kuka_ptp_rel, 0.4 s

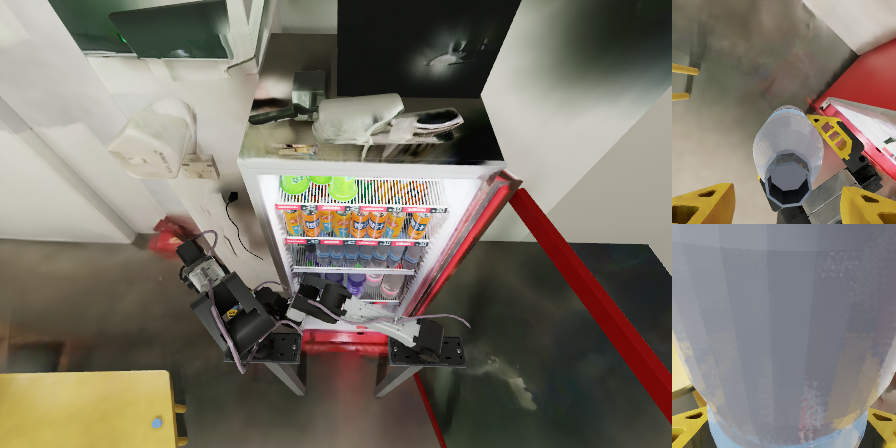R joints 72 174 100 59 -8 -2, 173 385 335, 16 96 -25, 99 -16 0, 54. L joints 43 72 30 -29 1 1, 176 395 498, 25 23 -94, 67 -74 0, 45. Camera -196 24 1419, 55 1 -84, 2 -100 0

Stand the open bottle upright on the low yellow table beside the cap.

R: GRIP(13.1)
L: PTP_REL {A1 -0.16, A2 3.29, A3 -1.13, A4 4.38, A5 -0.02, A6 -0.09}
L: GRIP(46.4)
